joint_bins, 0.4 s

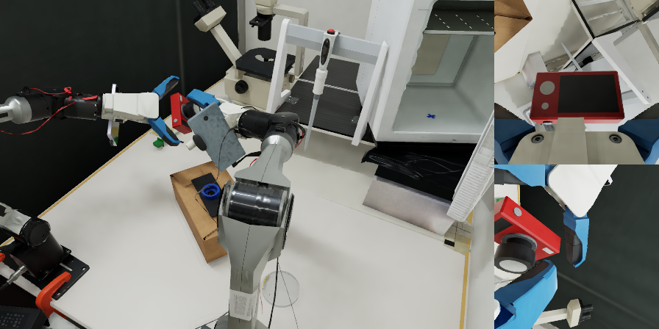R joints 13 99 -78 82 60 -65, 402 60 278, 23 92 -33, -13 36 92, 72. L joints 2 75 -48 -80 44 89, 390 103 265, 66 -68 -32, 73 48 48, 98. Camera -208 -416 820, 63 35 -69, 48 -88 -1

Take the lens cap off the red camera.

133 134 123 128 126 128 129 128 128 128 128 128 128 137
